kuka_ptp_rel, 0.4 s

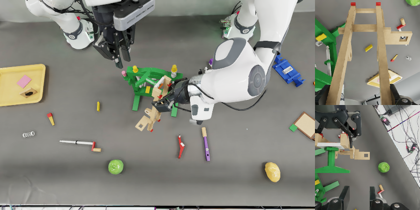R joints 33 59 141 -26 -146 57 -14, 539 -78 604, 39 3 -92, 79 -53 31, 28. L joints -13 31 -23 -70 -31 109 -76, 575 21 412, -18 -65 -74, 82 -52 25, 77. Camera 827 39 1061, -32 -4 -95, 0 100 -4

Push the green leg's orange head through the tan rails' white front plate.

R: GRIP(28.5)
L: PTP_REL {A1 2.13, A2 2.78, A3 -0.09, A4 -2.39, A5 -9.51, A6 0.65, A7 -3.21}
L: GRIP(37.2)
